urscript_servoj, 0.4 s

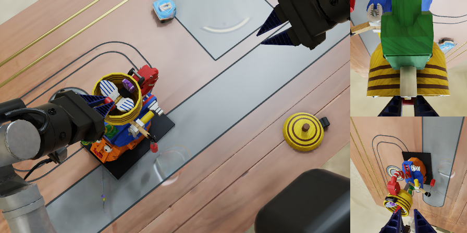R joints -91 -96 38 -93 -121 89 35, 396 -246 364, 40 37 -84, -91 7 -40, 17. L joints -86 45 -31 -50 105 89 -35, 525 56 244, 9 -71 -70, 99 14 -1, 15. Camera 142 183 1201, 26 -21 -94, -63 -78 0
servoj([-1.5888, -1.6735, 0.6637, -1.6316, -2.1078, 1.5553, 0.6120]) # right
rq_move(214) # right
servoj([-1.5022, 0.7932, -0.5421, -0.8809, 1.8389, 1.5453, -0.6145]) # left
rq_move(218) # left

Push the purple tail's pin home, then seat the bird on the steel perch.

rq_move(216) # right
servoj([-1.4999, 0.7916, -0.5393, -0.8737, 1.8452, 1.5465, -0.5976]) # left
rq_move(181) # left
